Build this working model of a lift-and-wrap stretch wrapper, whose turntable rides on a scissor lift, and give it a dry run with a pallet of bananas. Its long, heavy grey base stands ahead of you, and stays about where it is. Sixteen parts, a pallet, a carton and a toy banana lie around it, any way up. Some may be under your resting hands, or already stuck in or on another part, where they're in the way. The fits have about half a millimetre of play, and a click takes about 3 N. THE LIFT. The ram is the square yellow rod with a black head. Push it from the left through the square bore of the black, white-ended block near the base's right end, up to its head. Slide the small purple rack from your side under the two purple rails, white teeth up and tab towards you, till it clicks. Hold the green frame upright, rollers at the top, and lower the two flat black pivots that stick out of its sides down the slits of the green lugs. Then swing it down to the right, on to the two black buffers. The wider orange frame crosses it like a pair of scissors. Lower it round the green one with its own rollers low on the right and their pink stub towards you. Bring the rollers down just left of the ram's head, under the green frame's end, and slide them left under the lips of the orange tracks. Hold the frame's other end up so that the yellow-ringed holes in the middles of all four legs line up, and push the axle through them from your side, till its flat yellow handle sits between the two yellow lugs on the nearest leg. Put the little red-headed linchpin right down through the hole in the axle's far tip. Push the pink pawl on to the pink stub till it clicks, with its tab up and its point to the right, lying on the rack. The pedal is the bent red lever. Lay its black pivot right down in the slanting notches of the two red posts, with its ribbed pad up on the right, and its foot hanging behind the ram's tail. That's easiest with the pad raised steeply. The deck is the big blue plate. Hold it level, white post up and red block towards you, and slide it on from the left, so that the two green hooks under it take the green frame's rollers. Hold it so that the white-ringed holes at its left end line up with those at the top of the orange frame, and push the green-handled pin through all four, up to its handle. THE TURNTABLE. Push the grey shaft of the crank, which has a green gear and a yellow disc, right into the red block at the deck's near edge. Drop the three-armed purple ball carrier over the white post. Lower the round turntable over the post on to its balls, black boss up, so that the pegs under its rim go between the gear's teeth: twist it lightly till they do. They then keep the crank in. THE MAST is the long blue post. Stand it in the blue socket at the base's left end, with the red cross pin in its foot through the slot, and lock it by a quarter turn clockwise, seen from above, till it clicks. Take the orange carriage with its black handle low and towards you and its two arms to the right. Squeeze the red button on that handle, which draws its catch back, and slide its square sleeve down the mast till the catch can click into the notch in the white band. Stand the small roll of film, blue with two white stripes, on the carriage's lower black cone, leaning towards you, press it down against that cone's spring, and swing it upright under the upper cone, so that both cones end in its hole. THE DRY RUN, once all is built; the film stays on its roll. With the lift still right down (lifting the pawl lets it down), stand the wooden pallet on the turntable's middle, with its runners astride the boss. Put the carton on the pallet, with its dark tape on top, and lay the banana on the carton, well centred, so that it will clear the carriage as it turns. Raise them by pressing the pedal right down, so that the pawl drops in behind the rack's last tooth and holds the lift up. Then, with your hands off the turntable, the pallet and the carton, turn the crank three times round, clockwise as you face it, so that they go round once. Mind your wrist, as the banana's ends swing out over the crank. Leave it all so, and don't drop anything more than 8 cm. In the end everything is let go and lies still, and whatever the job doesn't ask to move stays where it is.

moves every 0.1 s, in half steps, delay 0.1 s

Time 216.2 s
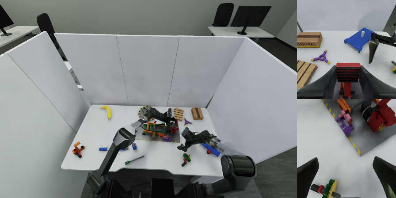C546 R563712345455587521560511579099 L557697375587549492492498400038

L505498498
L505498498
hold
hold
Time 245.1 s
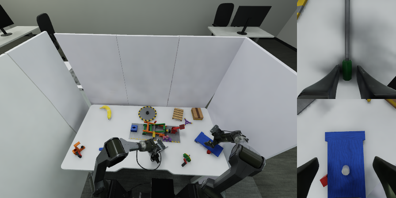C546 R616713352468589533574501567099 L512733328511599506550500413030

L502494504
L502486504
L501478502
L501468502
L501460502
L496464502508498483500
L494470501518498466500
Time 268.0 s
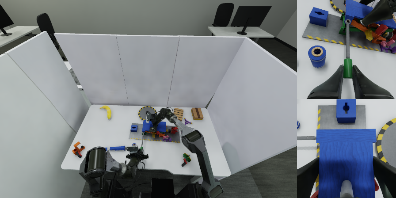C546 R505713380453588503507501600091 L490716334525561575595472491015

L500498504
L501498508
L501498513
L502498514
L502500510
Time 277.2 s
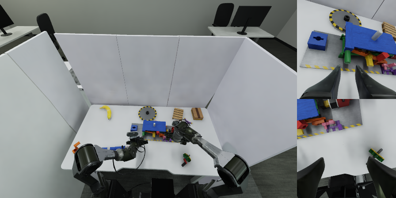C546 R549694335506599513592499461077 L489707354524561575596472492026

R576600431499578450500
R578616430497572440500
R572604440496554443500
R563584450499540450500
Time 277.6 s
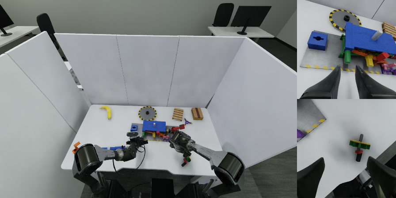C546 R557708326532595505569480431077 L489707354524561575596472492026

R542548470501522467500
R526524484500510480500
R516512493500502489500
R515508495499498492500
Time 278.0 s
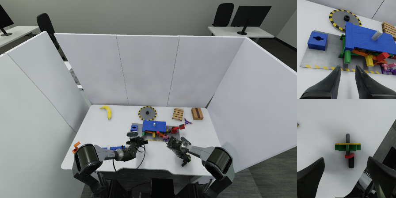C546 R562715321546589500556471422077 L489707354524561575596472492026

R515508495499498492500
R513508494499498492500
R509508496497498493500
R505504498
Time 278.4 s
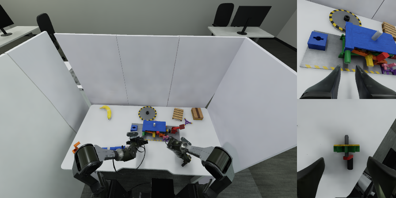C546 R563716321548588500555469423077 L489707354524561575596472492026

R504502498
hold
hold
R513514499501502497500
R520528500
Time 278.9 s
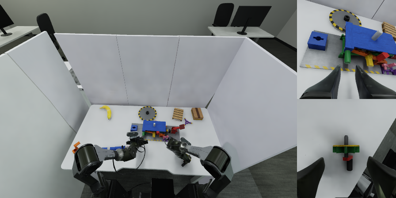C546 R563716321549587499555468423077 L489707354524561575596472492026

R521532502
R515530504503502501495
R511526506503502501495
R509524505
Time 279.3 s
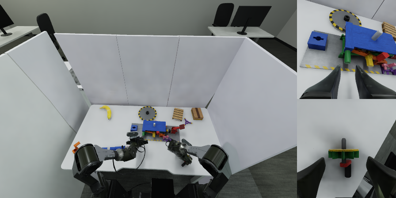C546 R566720320551586499555467423074 L489707354524561575596472492026

R507518506
R506516504
R506516504
R506518504
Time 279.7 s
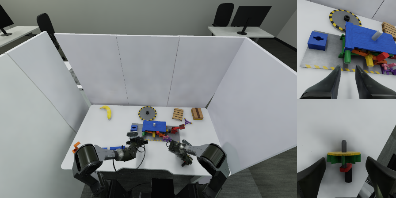C546 R568723320552586499554467423073 L489707354524561575596472492026

R508520503
R503514503
R502508504
R499504503
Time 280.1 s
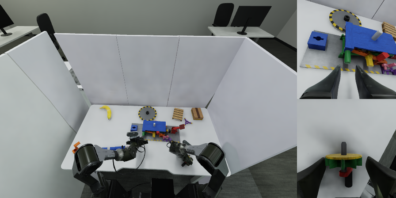C546 R569725320552586499554467423073 L489707354524561575596472492026

R499504503
R499504503
R499504503
R499502503
hold
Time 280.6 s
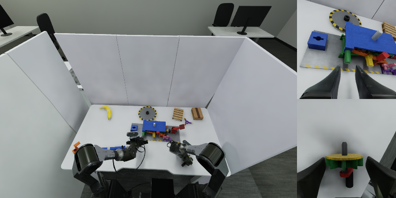C546 R569726320551586499554467423073 L489707354524561575596472492026

hold
hold
R498500501502500499490
R496502502502500499490
R496500502500500500479
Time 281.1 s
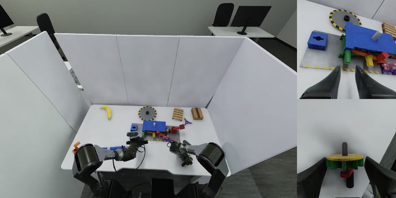C546 R569726321551586500554468422063 L489707354524561575596472492026

R498500501500500500484
R496500502500498500489
R496500500500498500489
R496500500500498500489
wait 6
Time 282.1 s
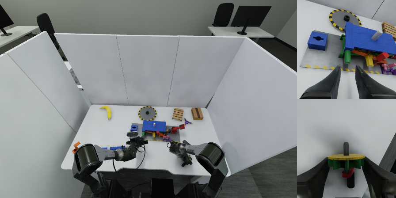C546 R569726320551586500554468422059 L489707354524561575596472492026

R499474503
R499450503499498503490
R481448515496482511490
R462458523493466518490
R440480538490446526490
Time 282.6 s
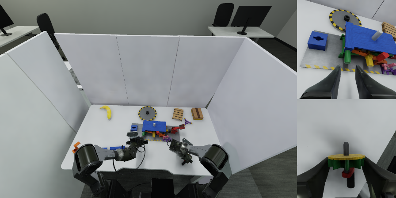C546 R567721322549587502559469426059 L489707354524561575596472492026

R427494548490432531490
R413498556495424533490
R409496561499420533490
R407490561502418530490
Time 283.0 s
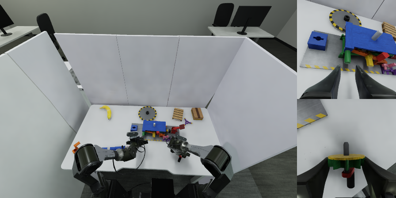C546 R555720331530594513588477459059 L489707354524561575596472492026

R404484560506418528490
R404478560511418524490
R404474560516418521490
R404468560522418519490
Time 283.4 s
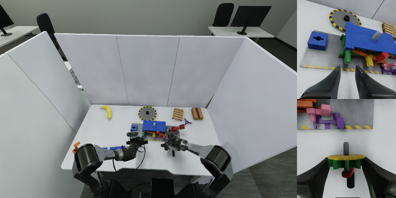C546 R544719339512596524599488497059 L489707354524561575596472492026

R403466558523420518490
R423482552521438513490
R439500545517454510490
R458506543510476509490
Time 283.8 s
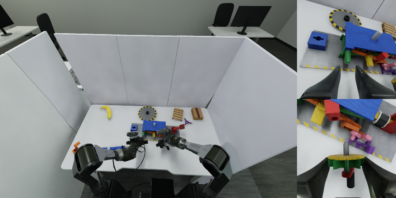C546 R530717348492594535592494538059 L489707354524561575596472492026

R468502545507488506490
R479494536506496504490
R488490523504500505490
R497490512
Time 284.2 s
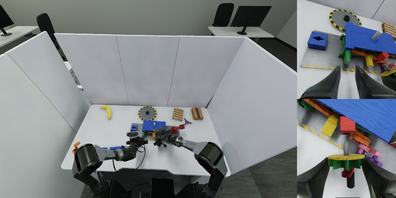C546 R526718352490593536590493543059 L489707354524561575596472492026

R498490510
R498490510
R498490510
R499492507
R498494505
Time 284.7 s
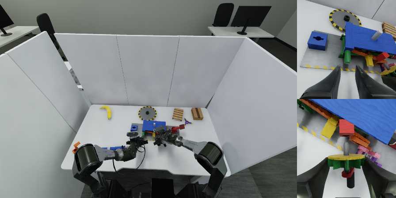C546 R526718353489593536590494543059 L489707354524561575596472492026

R497494503
R496494502
R498496501
R498496501
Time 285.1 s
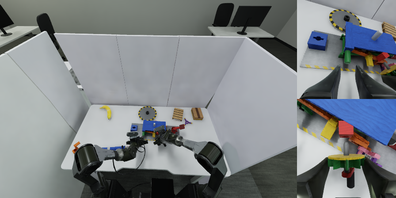C546 R526718353489592536590494543059 L489707354524561575596472492026

R500496500
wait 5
R499500503
R496498506
R493498510
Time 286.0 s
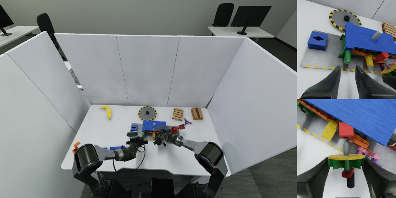C546 R526717353488592537590495543059 L489707354524561575596472492026

R492500512
R495506513
R499510512
R496510515
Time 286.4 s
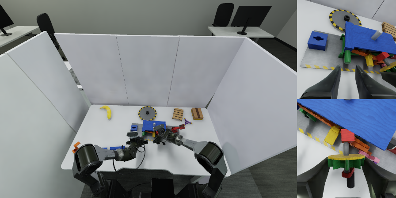C546 R525716355487592537590495542059 L489707354524561575596472492026

R494508520
R494508520
R491506524
R487504521
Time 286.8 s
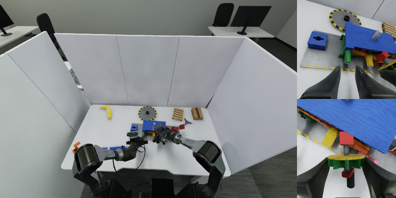C546 R525717356489593536591495542059 L489707354524561575596472492026

R489504516
R491502515
R492502512
R492504512
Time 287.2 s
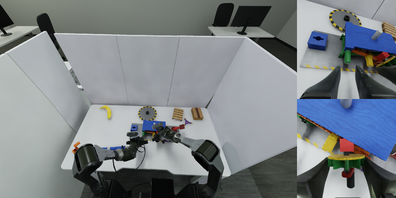C546 R523717359488592537591495542059 L489707354524561575596472492026

R494504511
R497504508
R498502505
R499502503
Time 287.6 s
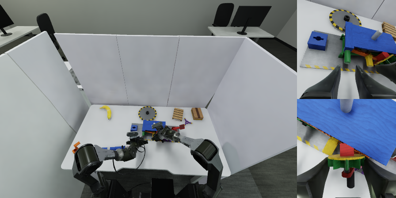C546 R523717360488592537590495542059 L489707354524561575596472492026

R499502503
R499504503
R497504503
R499502503
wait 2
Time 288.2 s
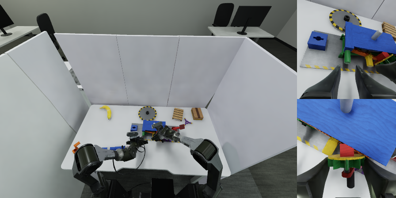C546 R523717360488592536590495542059 L489707354524561575596472492026

hold
hold
hold
R498500501501500502514
R498500501501500502510
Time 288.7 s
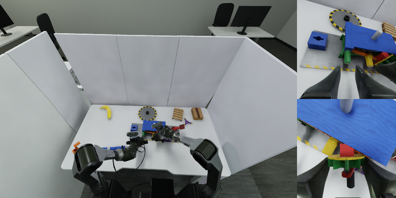C546 R523717360488592536590495542060 L489707354524561575596472492026

R498500501500500500505
hold
R502502499
R504502498
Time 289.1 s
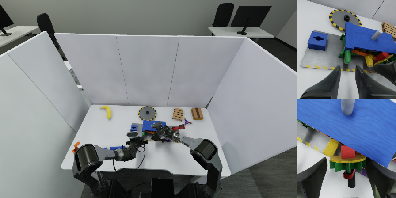C546 R522717361488592537590495542067 L489707354524561575596472492026

R501502497
R505476487
R509450476
R515422480501504502500
R520404487502510505500
R535402528506528513500
R549406570508542518500
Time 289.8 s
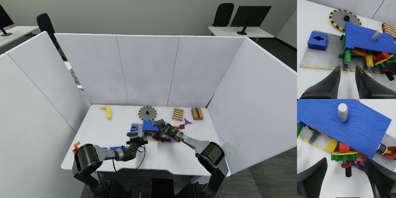C546 R524705360487591539592496539067 L489707354524561575596472492026

R575424598506558519487
R591440606505568520487
R609474598497572517481
R621502588491574515487
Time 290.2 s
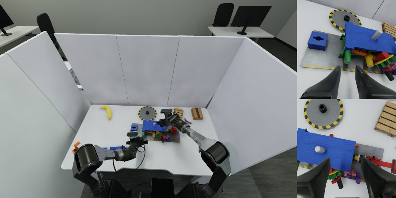C546 R535692376490587548599505510052 L488707354524561575596472492026

R631534573485572511480
R632554559480572509486
R630574541476568506490
R629588528474564505500
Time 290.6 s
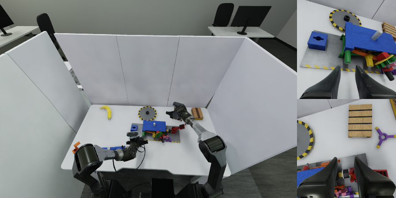C546 R558698391505590543593511465028 L488707354524561575596472492026

R621600512473558503500
R614606500472554501500
R588590491477542502500
R566572486480534500500
